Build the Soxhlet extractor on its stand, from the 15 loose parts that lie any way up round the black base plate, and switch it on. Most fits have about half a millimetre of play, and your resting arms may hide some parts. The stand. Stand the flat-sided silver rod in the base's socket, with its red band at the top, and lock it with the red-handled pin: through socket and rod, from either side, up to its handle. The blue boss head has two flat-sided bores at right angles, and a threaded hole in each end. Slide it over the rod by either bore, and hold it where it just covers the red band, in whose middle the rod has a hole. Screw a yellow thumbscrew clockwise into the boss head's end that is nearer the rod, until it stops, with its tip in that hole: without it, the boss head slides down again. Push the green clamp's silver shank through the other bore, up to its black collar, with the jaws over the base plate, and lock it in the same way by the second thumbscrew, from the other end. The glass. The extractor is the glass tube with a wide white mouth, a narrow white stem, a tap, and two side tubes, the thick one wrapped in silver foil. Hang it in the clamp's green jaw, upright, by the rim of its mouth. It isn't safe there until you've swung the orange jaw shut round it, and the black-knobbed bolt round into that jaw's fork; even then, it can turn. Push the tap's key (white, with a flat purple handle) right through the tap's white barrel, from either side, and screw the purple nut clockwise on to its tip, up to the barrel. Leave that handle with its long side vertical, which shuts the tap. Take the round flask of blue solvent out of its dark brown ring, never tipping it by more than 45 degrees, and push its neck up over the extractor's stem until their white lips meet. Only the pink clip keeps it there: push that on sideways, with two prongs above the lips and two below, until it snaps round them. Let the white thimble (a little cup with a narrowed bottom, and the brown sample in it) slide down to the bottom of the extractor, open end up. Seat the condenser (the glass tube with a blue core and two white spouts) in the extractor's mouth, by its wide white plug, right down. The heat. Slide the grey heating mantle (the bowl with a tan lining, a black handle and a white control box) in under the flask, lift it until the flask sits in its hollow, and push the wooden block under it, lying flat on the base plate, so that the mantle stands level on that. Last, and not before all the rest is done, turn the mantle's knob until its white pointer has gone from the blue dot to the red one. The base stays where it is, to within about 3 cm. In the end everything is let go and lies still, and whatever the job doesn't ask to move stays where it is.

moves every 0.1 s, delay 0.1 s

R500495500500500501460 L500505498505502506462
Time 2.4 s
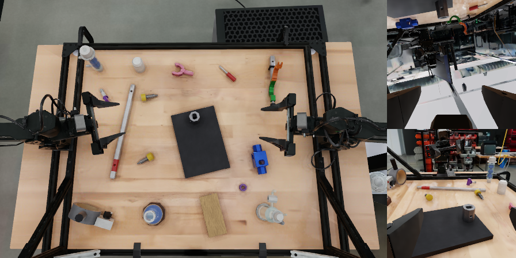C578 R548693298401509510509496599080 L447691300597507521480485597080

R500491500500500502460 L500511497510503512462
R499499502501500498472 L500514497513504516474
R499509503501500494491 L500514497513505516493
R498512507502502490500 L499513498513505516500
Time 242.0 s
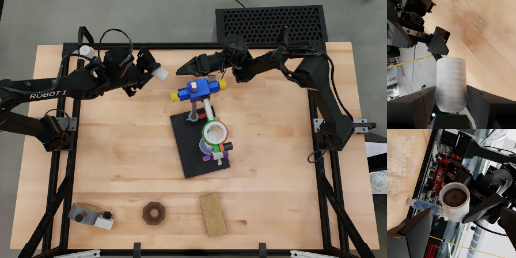C578 R485705343404498471512406468062 L470706345566560544451580465037

L502498498498500497490
hold
hold
hold
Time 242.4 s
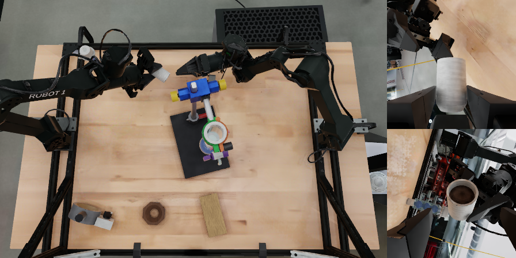C578 R485705343404498471512406468062 L470706344568559543453580464037

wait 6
R492500497
R484500496
R482499495
R485500496499500501500
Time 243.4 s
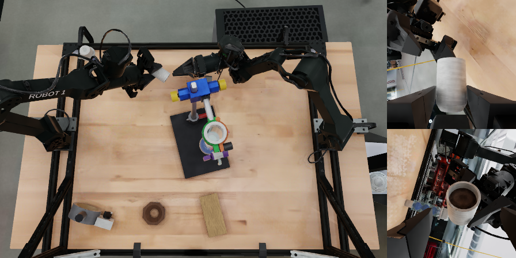C578 R480705341404498471512406468062 L470706344568559543453581464037

R487500497
R488500497
R492499498
R494500498
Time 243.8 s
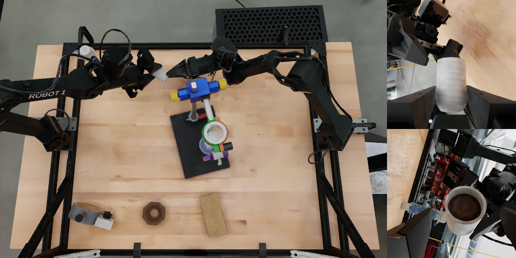C578 R475705340404497471513406468062 L470706344568559543453581464037

R494501498
R494500498
R494500498
R496500499
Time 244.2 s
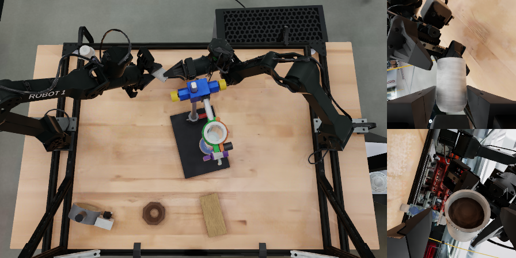C578 R473705340404497471513406468062 L470705344568559543453581464037

R496500499
R496499499
R496500498
R498501499
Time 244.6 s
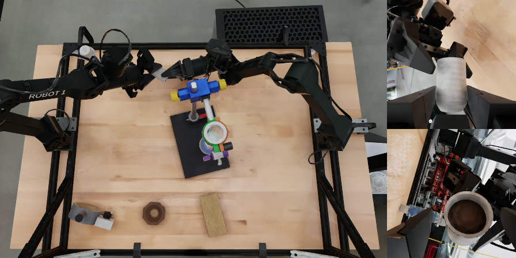C578 R472705339404497471513406468062 L470705344568559543453581464037

hold
hold
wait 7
R500500500500499500460
R500498500501499500460
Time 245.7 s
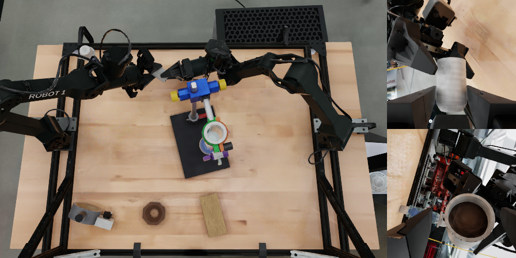C578 R472705339404497471513406468056 L470705344568559543453581464037

R500499500501500500460
R500501500500500500463
R500501500500500500463
R500500500500500500463
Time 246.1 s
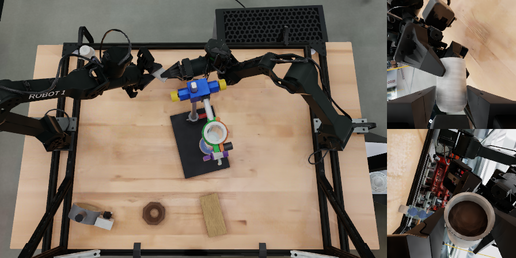C578 R472705339404497471513406468038 L470705344568559543453581464037

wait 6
L500500500500500500522
L501500500500501500522
L501499500501500500519
hold
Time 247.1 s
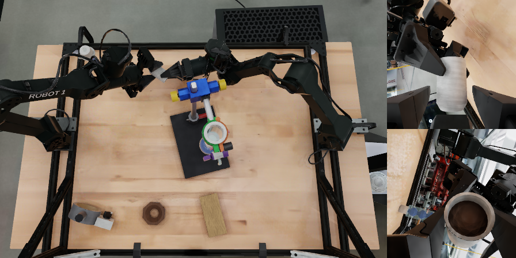C578 R472705339404497471513406468038 L470705344568559543453581464057

hold
hold
hold
hold
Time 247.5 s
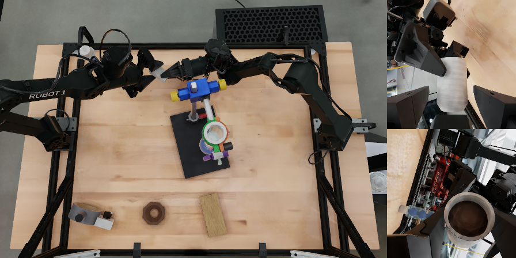C578 R472705339404497471513406468038 L471705344568559543453581464057

hold
L495498498
L491494495
L490492494
L491492494
L490492494
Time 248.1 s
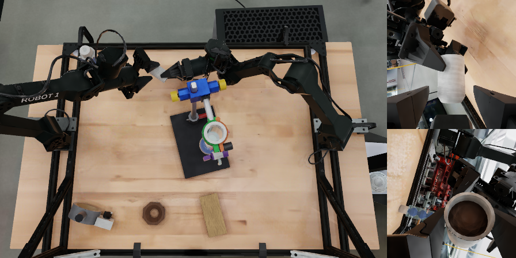C578 R472705339404497471513406468038 L467703342568559544453581464057

L490493495
L491492495
L491492495
L494495497
